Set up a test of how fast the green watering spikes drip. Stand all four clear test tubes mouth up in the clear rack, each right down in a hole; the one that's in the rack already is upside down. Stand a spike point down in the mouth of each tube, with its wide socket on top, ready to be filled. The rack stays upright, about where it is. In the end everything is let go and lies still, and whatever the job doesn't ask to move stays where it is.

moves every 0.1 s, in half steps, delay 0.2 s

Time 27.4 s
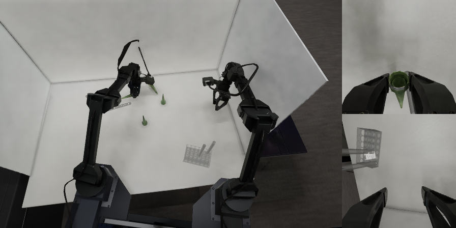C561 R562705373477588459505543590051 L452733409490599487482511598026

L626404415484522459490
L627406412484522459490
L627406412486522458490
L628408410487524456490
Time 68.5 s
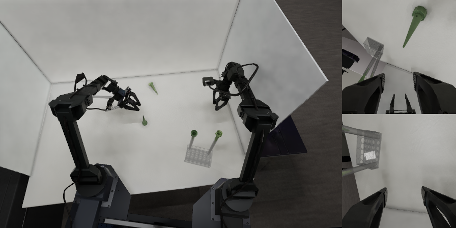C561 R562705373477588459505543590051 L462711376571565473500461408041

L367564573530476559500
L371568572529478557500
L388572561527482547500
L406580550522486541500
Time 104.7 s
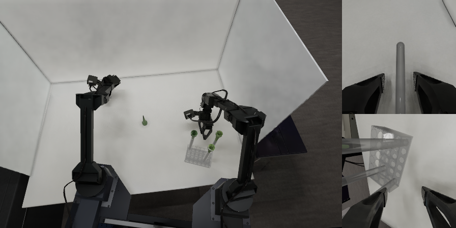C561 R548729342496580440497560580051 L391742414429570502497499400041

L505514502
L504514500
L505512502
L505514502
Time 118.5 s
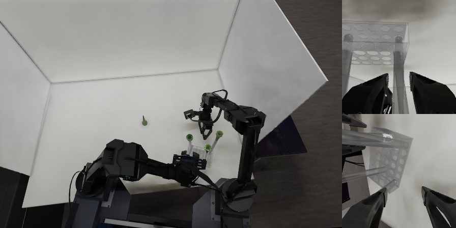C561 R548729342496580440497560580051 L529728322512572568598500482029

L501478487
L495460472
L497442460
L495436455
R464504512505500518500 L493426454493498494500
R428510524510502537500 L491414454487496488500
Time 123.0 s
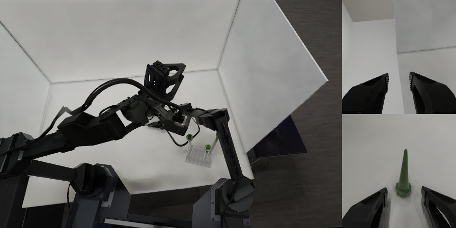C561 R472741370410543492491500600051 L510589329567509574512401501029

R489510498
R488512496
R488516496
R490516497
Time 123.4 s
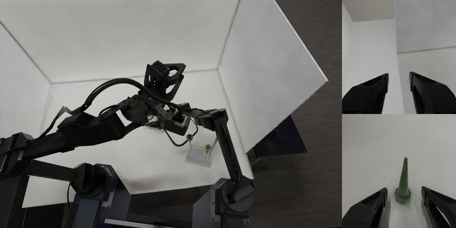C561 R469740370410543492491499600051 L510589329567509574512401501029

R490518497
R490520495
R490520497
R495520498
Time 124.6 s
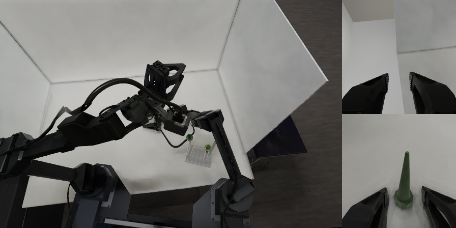C561 R466745369410543492491500600051 L510589329567509574512401501029

R503526497
R503528497
R504530494
R500500500500500500500
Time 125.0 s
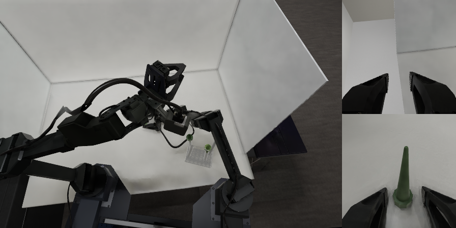C561 R465747370410542493492500600051 L510589329567509574512401501029

R500500500
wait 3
R502504499
R501504497500500500460
R502502499500500500460
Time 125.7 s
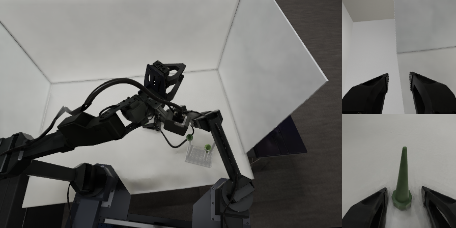C561 R465747370409541493492500600051 L510589329567509574512401501029

R503502501500502500462
R504504500499502498475
R503502501498500501475
R502502499500500500475
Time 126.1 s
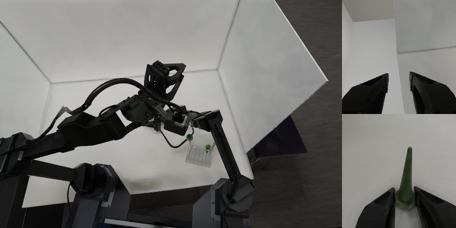C561 R465747370409542493492499600026 L510589329567509574512401501029

R502504499
hold
R504502500
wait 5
R501472497
R502442499500500496490
R513414490510496477490
R521396483521492460490
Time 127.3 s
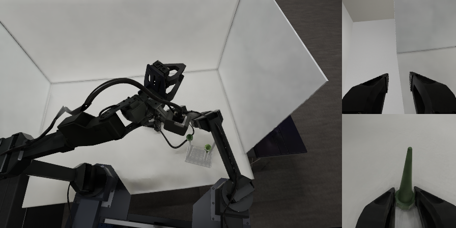C561 R466746369410543492491500600026 L510589329567509574512401501029

R536398467532488445490
R542406449541486435490
R550416446547486432490
R554422447549486438490
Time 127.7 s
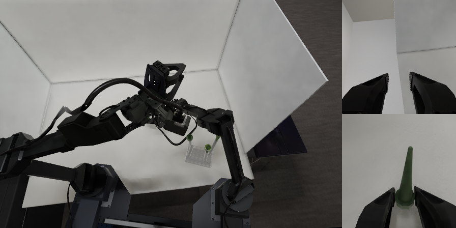C561 R472731366425566495486492599026 L510589329567509574512401501029

R557428452551484444490
R560430455553484447490
R559434458551484450490
R558434456552482452490
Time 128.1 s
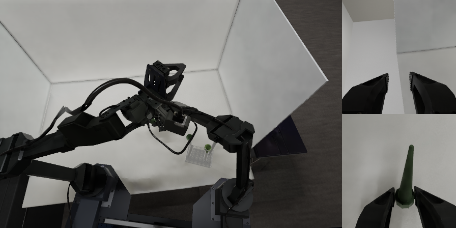C561 R481719357452587508474476594026 L510589329567509574512401501029

R560432455557482452490
R564430454560482451490
R564428456567482451490
R566426455570482449490
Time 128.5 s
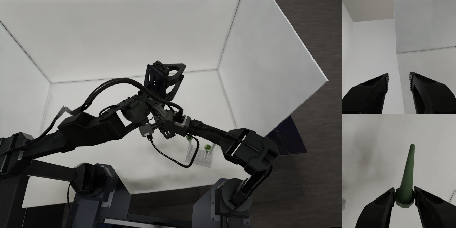C561 R494706347481591537454459579027 L510589329567509574512401501029

R565426458575482449490
R561426459577482451490
R559428460578484452490
R555432459579484454490
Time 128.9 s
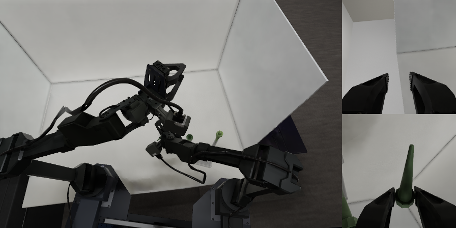C561 R506693338502571570433449554027 L510589329567509574512401501029

R549436460577484455490
R545438457579484454490
R542444458576486453490
R539452457577486451490
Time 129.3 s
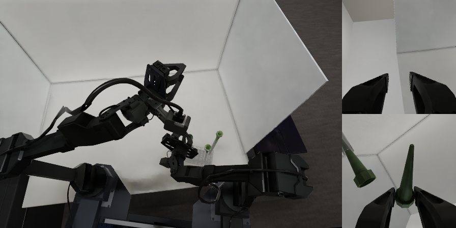C561 R517682330509531595415453523027 L510589329567509574512401501029

R535466463572490448490
R532474466570494447490
R526498479558498450490
R520518490549500455490
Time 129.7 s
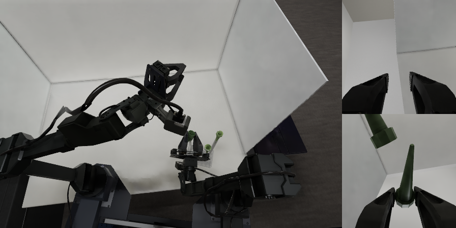C561 R526673324505485599403475502027 L510589329567509574512401501029

R511540500529502469490
R506554504514502482490
R501540502507500491490
R501520502504500494490
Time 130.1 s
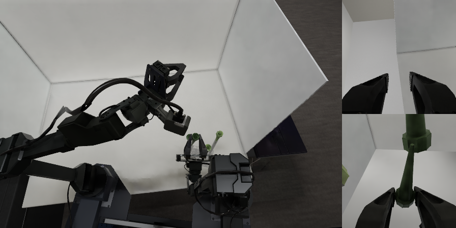C561 R530677322500461592400496498027 L510589329567509574512401501029

R498508501
R498504501
R497504499
R497504499
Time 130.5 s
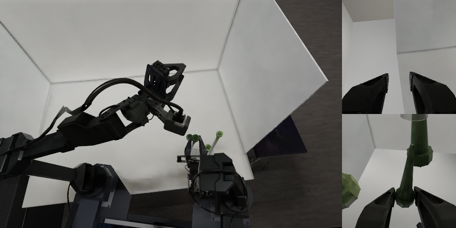C561 R530680323499460591400499499027 L510589329567509574512401501029

R497504499
hold
hold
hold
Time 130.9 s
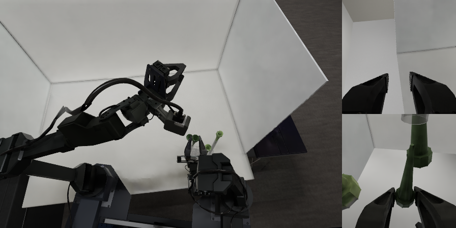C561 R530680322498459591400500498027 L510589329567509574512401501029

hold
R501506502
R500512504
R501512504
R501514504
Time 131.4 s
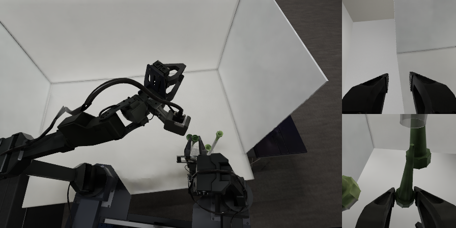C561 R530681323498459591400500498027 L510589329567509574512401501029

R500514500
R500512500
R502512499
R502514499
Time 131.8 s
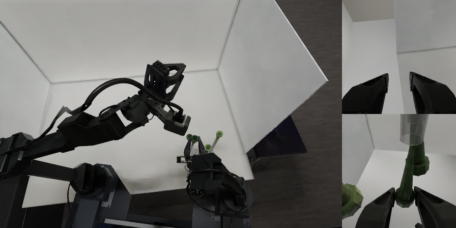C561 R530683323498459591400500498027 L510589329567509574512401501029

R500512500
R499512498
R500514496
R500514496
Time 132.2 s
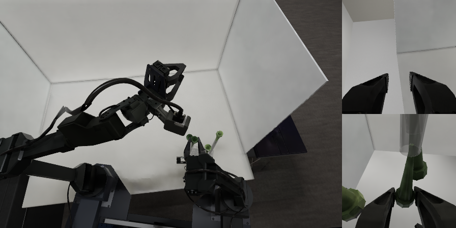C561 R530686323498459591400500498027 L510589329567509574512401501029

R499512492
R498512490
R496512489
R498514490
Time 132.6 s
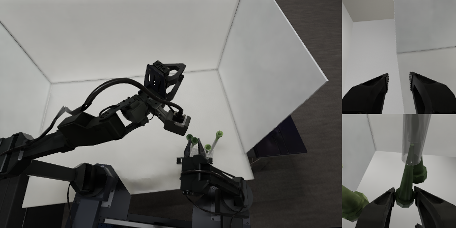C561 R530688323499459591400500499027 L510589329567509574512401501029

R499516492
R500514494
R498514494
R499516496
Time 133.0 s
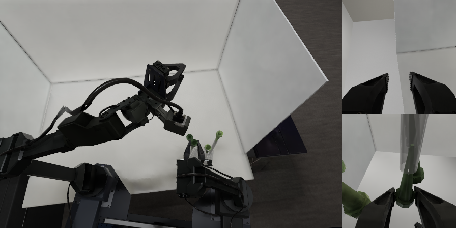C561 R530691321499459591400500499027 L510589329567509574512401501029

R499514496
R499508498
hold
hold
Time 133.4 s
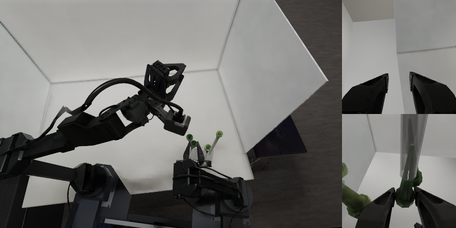C561 R530693321499459591400500499027 L510589329567509574512401501029

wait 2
R499500498500498500514
R499500498501498502512
R502500499500500500509
hold
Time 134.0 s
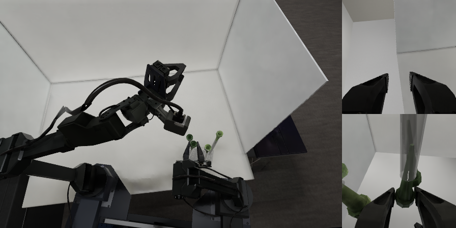C561 R530693321499459591400499498032 L510589329567509574512401501029

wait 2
R501488487
R500474472
R500462455
R503454447
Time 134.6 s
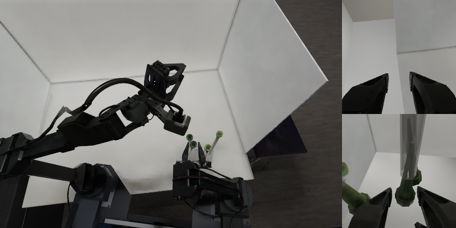C561 R530692320499459591400499499037 L510589329567509574512401501029

R506456448
R505458453
R505466464
R505470470
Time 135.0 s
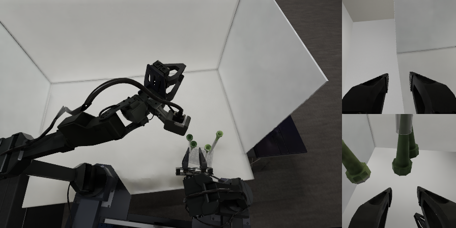C561 R529685311498458591400499498037 L510589329567509574512401501029

R506482483
R503490492
R504494500
R503496501
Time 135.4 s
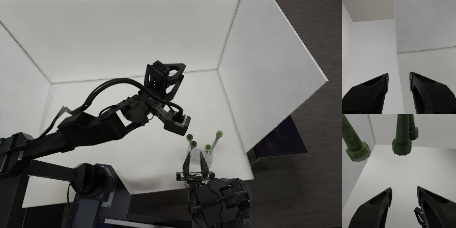C561 R529681306499459591400498498037 L510589329567509574512401501029

R503496501
R503496501
hold
hold
hold
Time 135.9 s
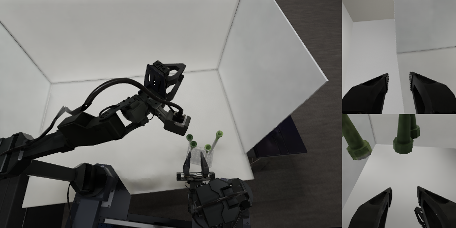C561 R529681306499459591400499498037 L510589329567509574512401501029

hold
hold
hold
hold
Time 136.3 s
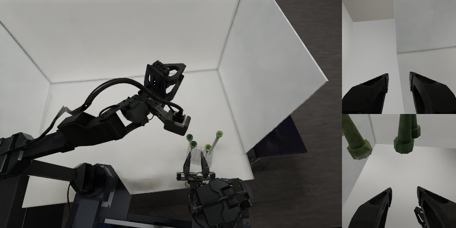C561 R530681306499458591400499498037 L510589329567509574512401501029

hold
hold
hold
hold
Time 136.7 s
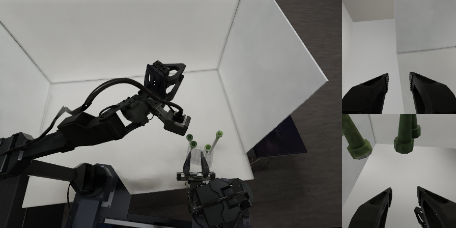C561 R530681306499458591400499498037 L510589329567509574512401501029

hold
hold
hold
hold
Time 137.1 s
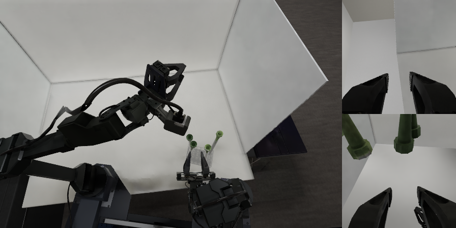C561 R530681306499458591400499498037 L510589329567509574512401501029

done
